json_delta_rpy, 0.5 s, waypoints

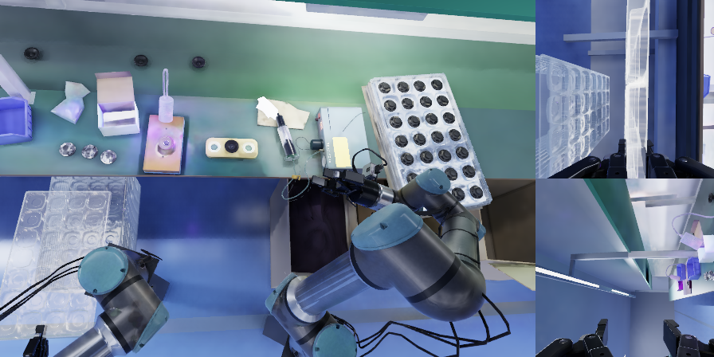R 400 -137 293, -10 97 23, -5 22 -97, 60. L -240 540 -236, 93 35 -14, 13 5 99, 19. Camera -2 20 1180, 36 -3 -93, 30 -94 14

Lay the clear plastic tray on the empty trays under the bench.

{"right": {"position": {"x": 0.2, "y": -0.1, "z": 0.1}}, "left": {"position": {"x": 50.9, "y": 2.1, "z": -49.9}, "rotation": {"roll": 0.4, "pitch": -2.0, "yaw": -0.7}, "grip": 0.00}}
